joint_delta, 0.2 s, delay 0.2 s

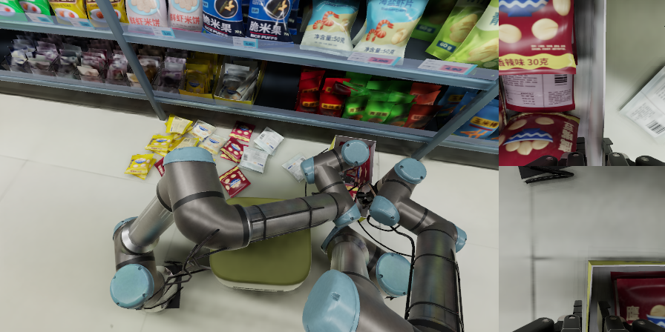R joints 50 -123 150 -118 -90 -24, 251 -425 73, 0 0 -100, 27 96 0, 18. L joints 16 -49 73 -126 -70 -56, 427 -313 104, 38 -10 -92, 27 96 0, 17. Camera -39 23 1003, 46 0 -89, -4 -100 -2

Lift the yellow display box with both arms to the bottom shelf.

R499508505489501498499 L501505499496499501499
